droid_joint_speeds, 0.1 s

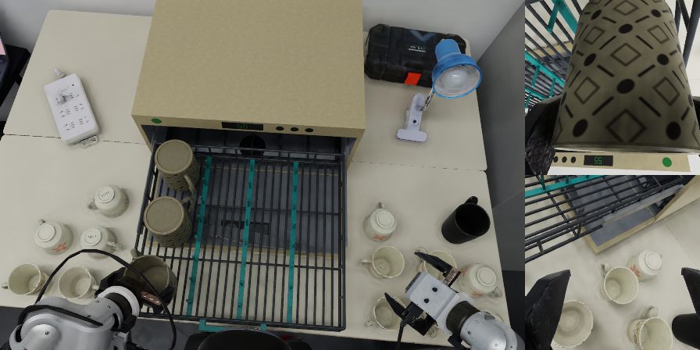R joints 22 -69 -61 -31 35 38 70, 228 -252 217, 60 50 -63, 78 -54 31, 82. L joints 12 91 55 -36 14 -69 -66, 193 185 197, 53 -15 -83, 28 96 0, 78. Camera 78 -20 958, 40 3 -92, 7 -100 0

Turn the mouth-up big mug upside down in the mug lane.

[-0.25, -0.13, 0.21, 0.10, 0.31, -0.03, -0.08, 0.00, -0.01, 0.10, 0.11, 0.33, -0.25, -0.11, -0.03, 0.23]
